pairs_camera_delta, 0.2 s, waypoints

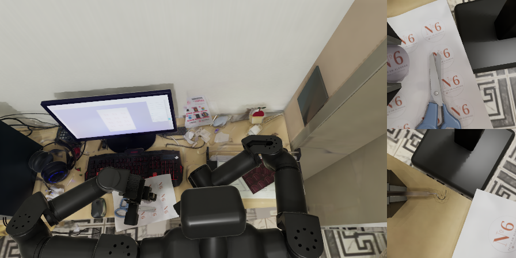R 20 347 1111, -7 49 87, -55 -75 37, 6. L -207 310 1051, 11 44 89, -99 -5 15, 50. Camera 1166, -2 -44 -90

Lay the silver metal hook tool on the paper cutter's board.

R: position x=+0 y=+1 z=-2 rotation rx=+0.1 ry=+0.0 rz=+0.0 grip=-6 | L: position x=+0 y=+0 z=+0 grip=-11
